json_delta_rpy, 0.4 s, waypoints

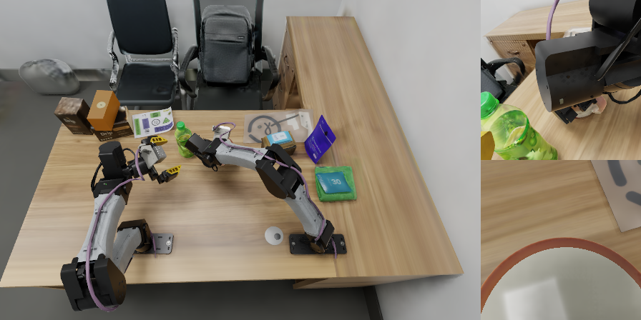R 379 36 58, 72 -22 -66, -25 -97 5, 94. L 243 203 215, 58 -78 -24, -81 -51 -28, 94. Camera -195 -10 945, 50 -2 -87, 0 -100 2

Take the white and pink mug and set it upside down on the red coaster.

{"right": {"position": {"x": -15.2, "y": -2.8, "z": 84.0}, "rotation": {"roll": 0.6, "pitch": -1.0, "yaw": -0.8}, "grip": 1.00}, "left": {"position": {"x": 0.0, "y": 0.0, "z": 0.1}, "grip": 1.00}}
